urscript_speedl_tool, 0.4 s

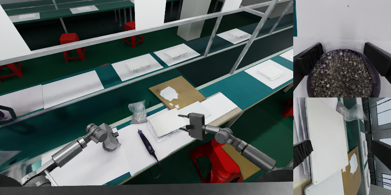R 262 862 526, -70 49 52, -16 -82 55, 96. L -194 996 446, 35 92 18, 46 0 -89, 70. Base. Camera 1017, 2 75 66, 100 -2 0

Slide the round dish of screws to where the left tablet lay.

speedl(in_tool([0.000, 0.000, 0.000, 0.00, 0.00, 0.00]), a=5) # right
rq_move(1) # right
speedl(in_tool([-0.054, 0.001, -0.024, 0.00, 0.00, 0.00]), a=5) # left
rq_move(70) # left
set_base([0.000, 0.000, -0.002])
